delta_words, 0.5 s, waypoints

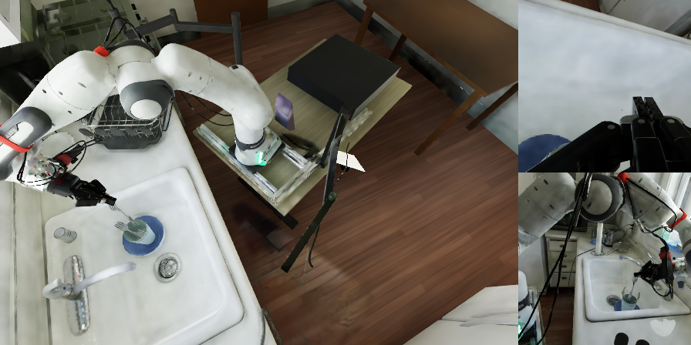R -483 745 306, 84 51 -19, 15 -54 -83, 5. Camera 904, 0 87 48, 100 0 0

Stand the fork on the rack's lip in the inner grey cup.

R left 1 down 74 tipnear 1 tipleft 1 close 5
